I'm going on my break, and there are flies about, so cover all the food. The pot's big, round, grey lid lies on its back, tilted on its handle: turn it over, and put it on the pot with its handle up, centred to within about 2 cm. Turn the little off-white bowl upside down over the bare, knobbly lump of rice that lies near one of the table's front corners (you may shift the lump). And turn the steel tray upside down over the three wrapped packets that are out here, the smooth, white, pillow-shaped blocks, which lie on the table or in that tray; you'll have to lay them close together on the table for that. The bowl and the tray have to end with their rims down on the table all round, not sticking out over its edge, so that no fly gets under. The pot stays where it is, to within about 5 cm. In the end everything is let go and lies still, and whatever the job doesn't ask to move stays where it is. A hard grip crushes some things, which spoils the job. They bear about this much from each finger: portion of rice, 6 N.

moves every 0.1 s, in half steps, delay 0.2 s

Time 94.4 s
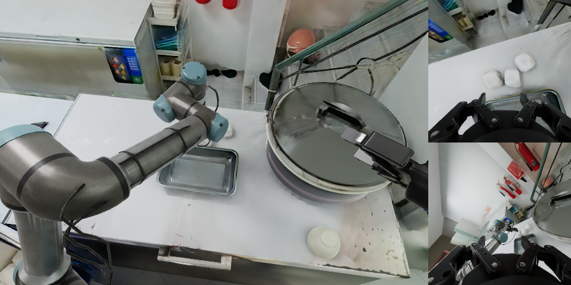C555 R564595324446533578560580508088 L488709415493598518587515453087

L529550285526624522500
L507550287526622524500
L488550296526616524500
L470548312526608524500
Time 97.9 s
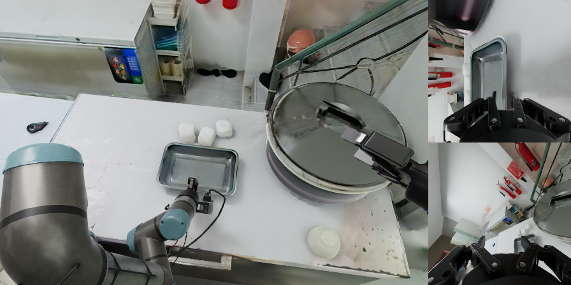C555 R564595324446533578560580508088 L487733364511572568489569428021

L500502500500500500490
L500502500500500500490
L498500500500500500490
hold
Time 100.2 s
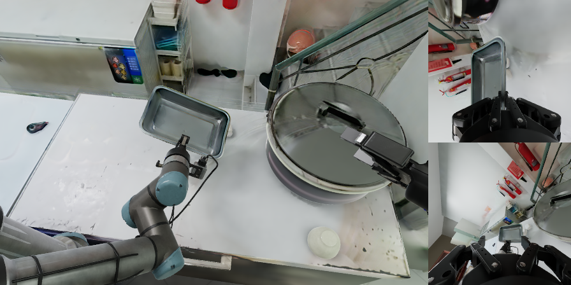C555 R564595324446533578560580508088 L475685389494555583457574448010

L457354591526508537490
L466382574521506529490
L475416552512514539490
L486452530503520548490
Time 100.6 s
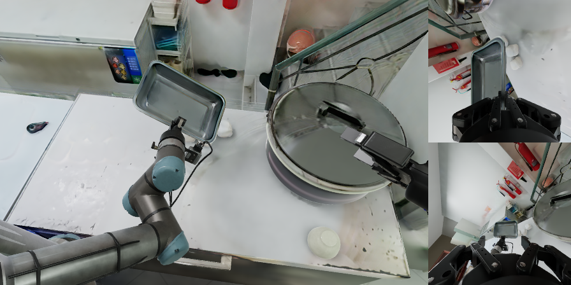C555 R564595324446533578560580508088 L470670399490546588445571457010

L492474515495534578490
L497486509489548603490
L499492504486558623490
L500496502484564636490
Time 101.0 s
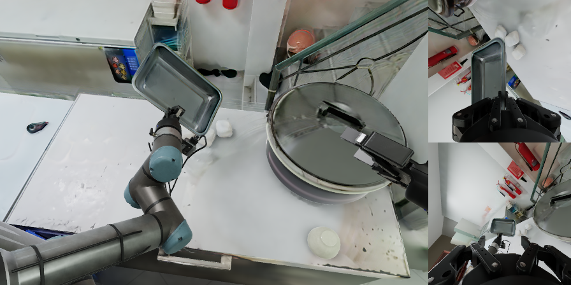C555 R564595324446533578560580508088 L468664403488542590425556464010

L502496502483566642490
L502498502481568644490
L502498502481568646490
L502498502482568648490
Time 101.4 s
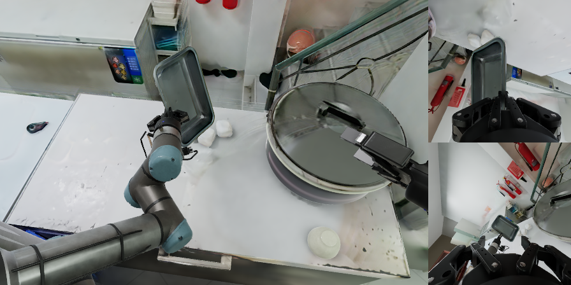C555 R564595324446533578560580508088 L468664403488542590401502486010

L502498502480568649490
L502498500480568649490
L502498500483560630490
L502498500485552614490
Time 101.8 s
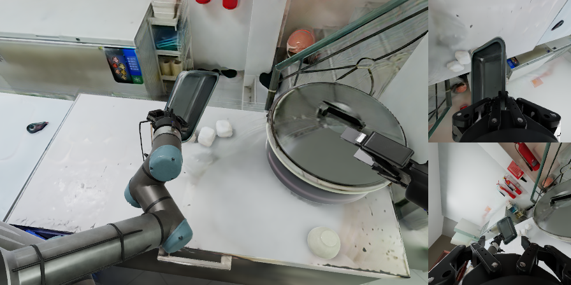C555 R564595324446533578560580508088 L468664403488542590419444515010

L502496500489536578490
L502496502495524549490
L502496502498514527490
L502496502500506512490
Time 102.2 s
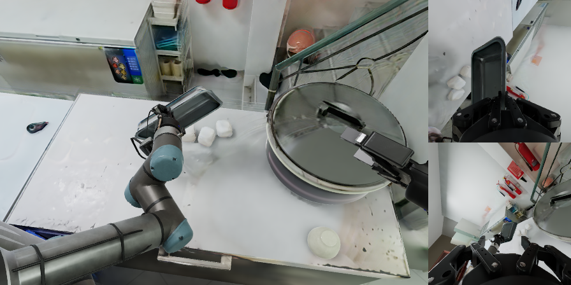C555 R564595324446533578560580508088 L468664403488542590455417533010

hold
hold
hold
hold
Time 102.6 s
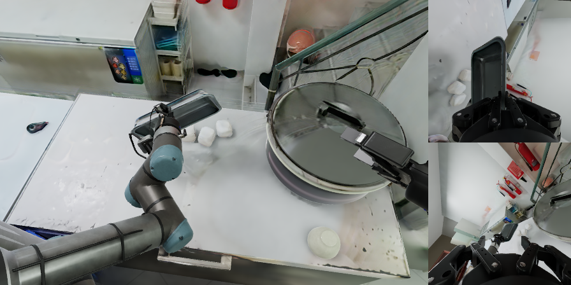C555 R564595324446533578560580508088 L468664403488542590460415534010

hold
L507498503
L518498515502502502490
L539500533505506507490
L561504554510508513490
L580512575515510518490
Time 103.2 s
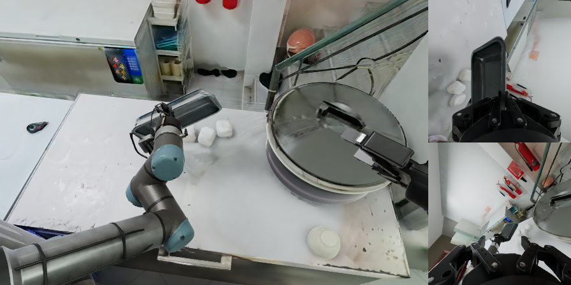C555 R564595324446533578560580508088 L470663404488541590461414534010

L594524591518512524490
L602542600521512529490
L602562604523510531490
L598582603523508533490
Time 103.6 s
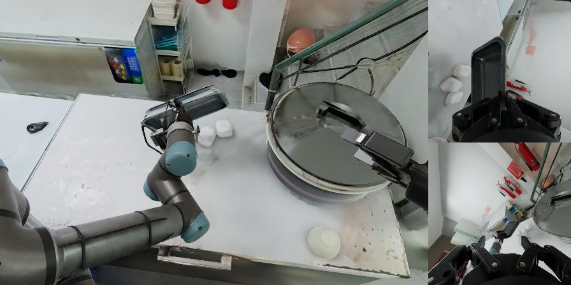C555 R564595324446533578560580508088 L480665413489535593470410530010

L587600594523506535490
L571614584523504533490
L555620571521502531490
L539618557518500528490
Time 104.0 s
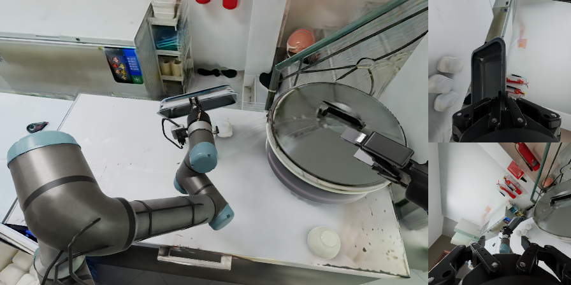C555 R564595324446533578560580508088 L492675425488524596484404522010

L525606543514500524490
L513582530511500519490
L507556517506500511490
L501532510503500506490
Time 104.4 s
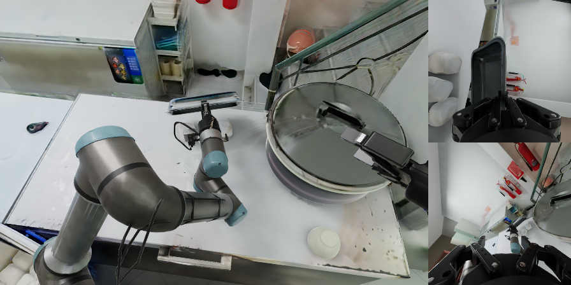C555 R564595324446533578560580508088 L497688432486515598495401515010

L499518504
L498508502
L498504502
hold
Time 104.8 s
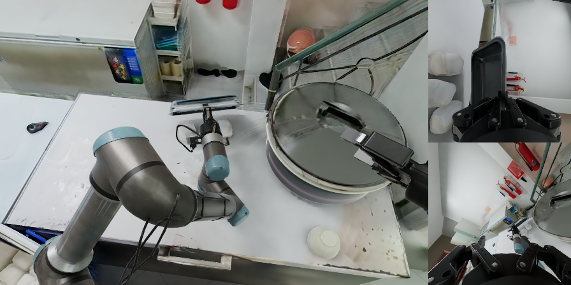C555 R564595324446533578560580508088 L497692433486514598497401513010

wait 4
L500512498
L501524494502498502490
L501534492
L501542492
L501544490
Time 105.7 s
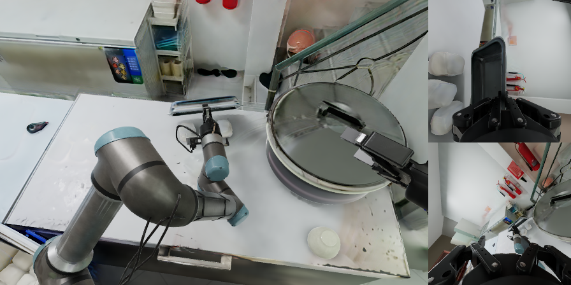C555 R564595324446533578560580508088 L497694433486513598498401513010

L501548490500498502490
L501544492
L502538484494500501514
L504534475488502498500
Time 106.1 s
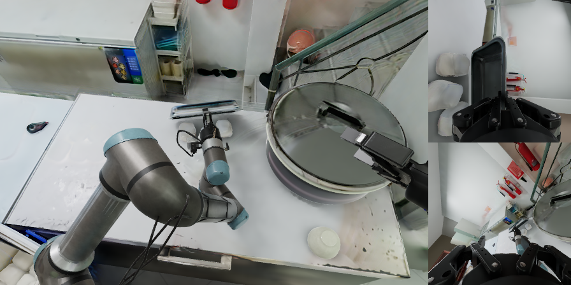C555 R564595324446533578560580508088 L497699432485513598498401513010

L504524475488502498500
L504524471483502496510
L505526469481502497509
L505526467477500495505
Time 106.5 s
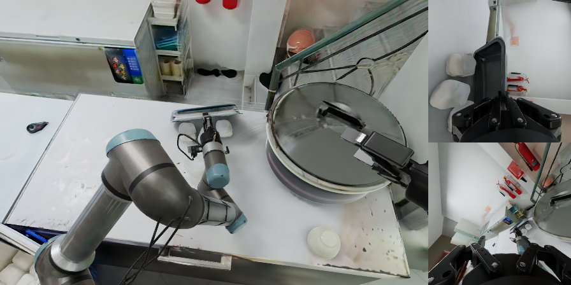C555 R564595324446533578560580508088 L497703430486517597498401517024

L505530467475500496505
L504532469475500496516
L504536469473500496518
L502538473473500496523
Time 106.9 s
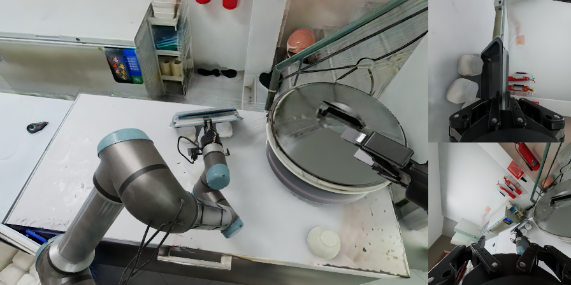C555 R564595324446533578560580508088 L498707426486526595496404526024

L502540475473500496518
L503542479473500496523
L502546484473500496518
L500548488473500496523
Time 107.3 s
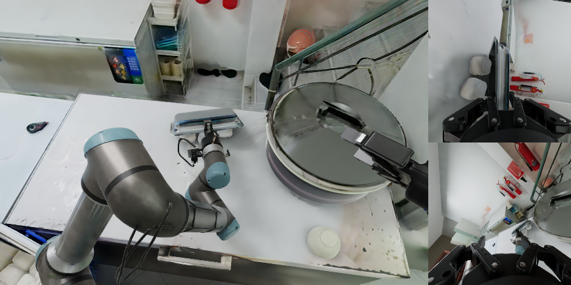C555 R564595324446533578560580508088 L498711423487537592495407537042

L499548490473500496518
L499538492479500497514
L498538498481500497518
L499538504481500497514
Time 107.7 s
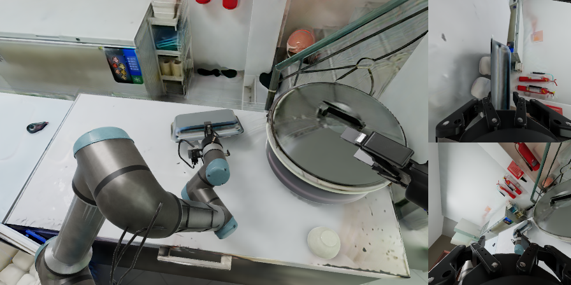C555 R564595324446533578560580508088 L499717422488547587493412547060

L497532507484500498509
L499534504484500498521
L500538500484498498517
L501540496484498498512
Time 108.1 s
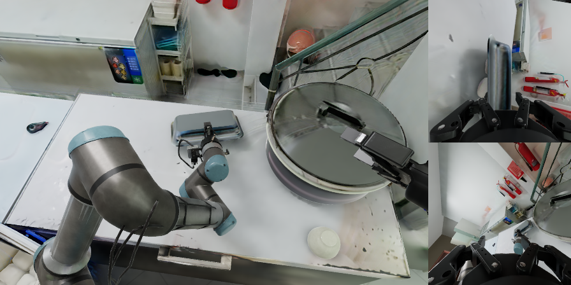C555 R564595324446533578560580508088 L498722422488554584493416553074

L501544494483498496512
L501546494483500496506
L501548494481500497500
L502538484486500498500
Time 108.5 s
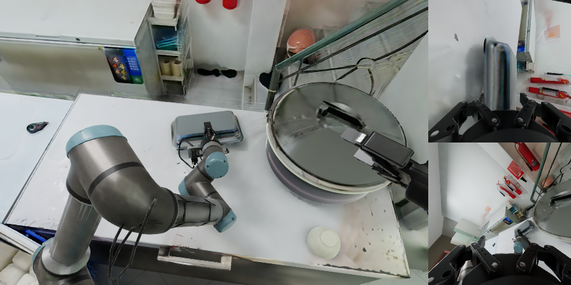C555 R564595324446533578560580508088 L499727422488559580491420559086

L504526473490500499500
L502516473
L503508465
L505502463
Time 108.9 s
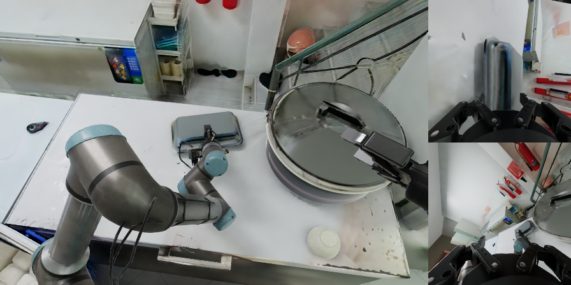C555 R564595324446533578560580508088 L499731420489564576491423563086

L503498467
L505496465
L504496461
L504496469
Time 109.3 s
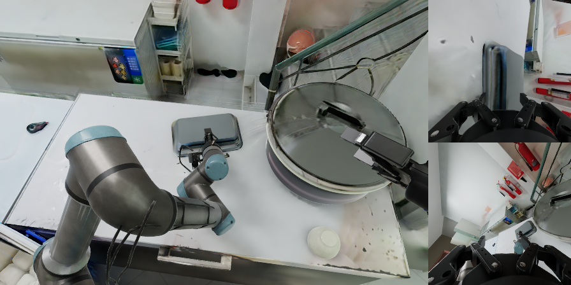C555 R564595324446533578560580508088 L499732416489564576491423564086

L505492467
L505488467
L504488473
L505446463
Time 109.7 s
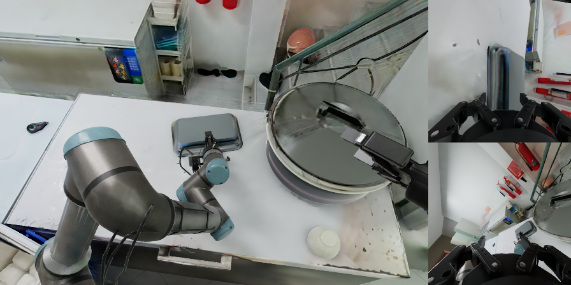C555 R564595324446533578560580508088 L500731412489564576491423564086

L507404450
L506408457
L503428467
L501456480
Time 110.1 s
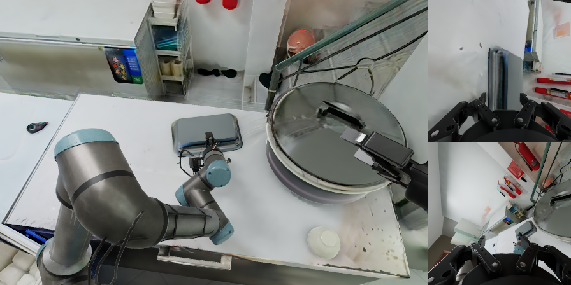C555 R564595324446533578560580508088 L501724408489564576491423564086

L499478490
L499488494
L499494496
hold
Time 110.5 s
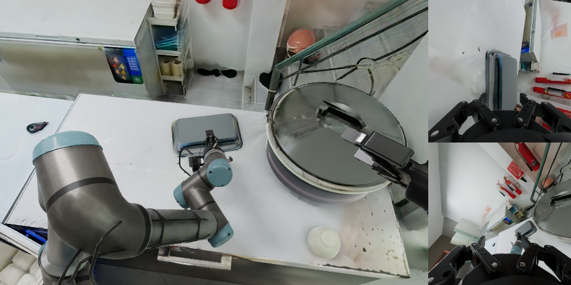C555 R564595324446533578560580508088 L501719406489564576491423564086

hold
hold
hold
hold
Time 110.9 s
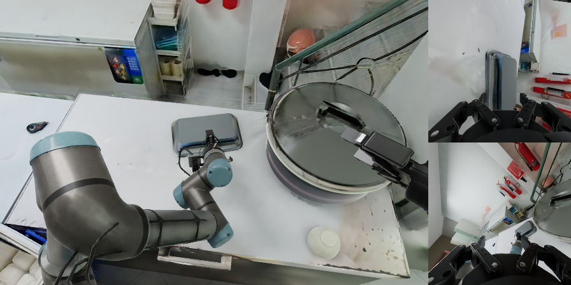C555 R564595324446533578560580508088 L501719405489564576491423564086

hold
hold
hold
hold
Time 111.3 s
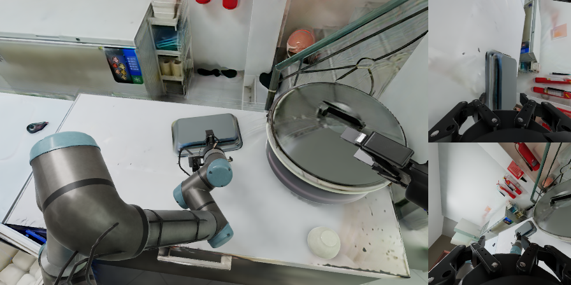C555 R564595324446533578560580508088 L501719405489564576491423564086

hold
hold
hold
hold
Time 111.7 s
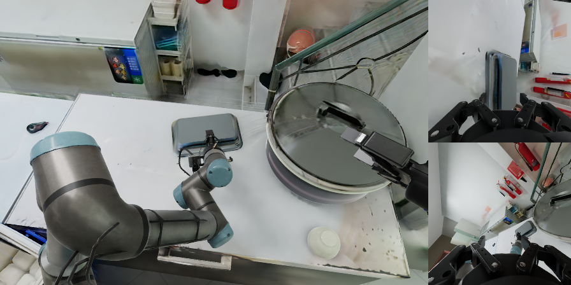C555 R564595324446533578560580508088 L501719405489564576491423564086

hold
hold
hold
hold
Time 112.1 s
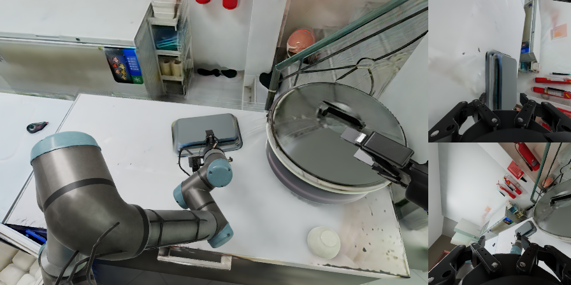C555 R564595324446533578560580508088 L501719405489564576491423564086

done
